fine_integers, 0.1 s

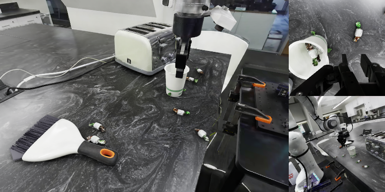R 404 120 142, 0 -1 -100, -16 99 -1, 29. Camera 305 581 385, 35 -73 -59, -90 -43 0
40358,12007,14201,-2480,31281,-129,2908

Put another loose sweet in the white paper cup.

38453,14173,10445,-748,31473,-77,2956
